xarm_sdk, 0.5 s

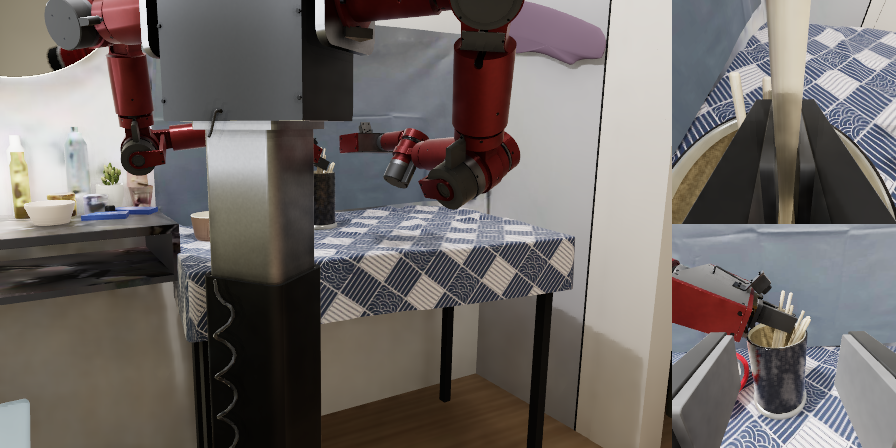R 477 37 245, 58 81 -9, 81 -58 -2, 45. L 591 190 185, 78 -43 -46, -48 -88 0, 5. Camera -817 -560 295, 88 44 -18, 45 -89 0
right.set_servo_cartesian([477.4, 37.4, 244.7, -167.2, -84.9, 41.4])
right.set_gripper_position(486)
left.set_servo_cartesian([590.9, 190.4, 185.3, -179.9, -62.9, -28.8])
left.set_gripper_position(53)

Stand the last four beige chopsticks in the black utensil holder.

right.set_servo_cartesian([477.3, 37.3, 244.7, -166.2, -84.9, 40.4])
right.set_gripper_position(471)
left.set_servo_cartesian([591.2, 190.4, 184.6, -180.1, -62.9, -28.6])
left.set_gripper_position(245)
